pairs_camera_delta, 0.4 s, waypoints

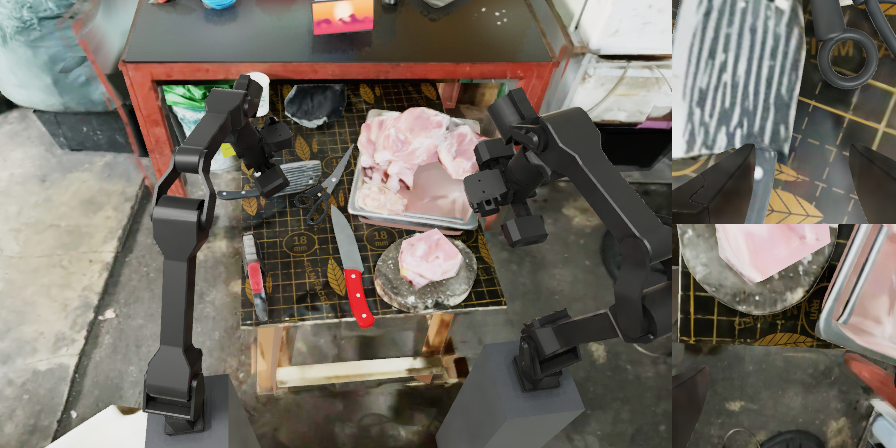R 276 -26 926, -9 39 91, -22 -90 37, 85. L -140 -100 1150, 27 45 85, 45 72 -53, 42. Camera 941, 0 -60 -80

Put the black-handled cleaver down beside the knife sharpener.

R: position x=+0 y=+0 z=+0 grip=+1 | L: position x=-44 y=-11 z=+8 rotation rx=+2.1 ry=+9.2 rz=+9.0 grip=-1
